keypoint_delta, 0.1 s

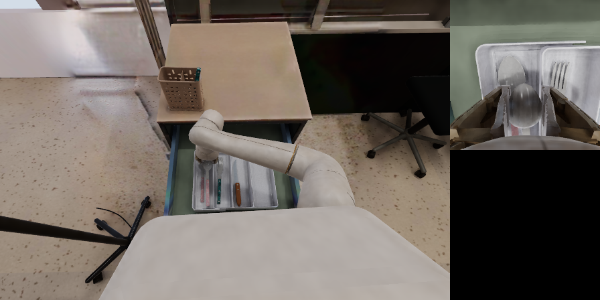R -75 826 377, -4 100 5, 100 4 0, 36. Camera 1454, 0 89 46, 100 0 0

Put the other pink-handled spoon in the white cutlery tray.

R500504501536502499464499500
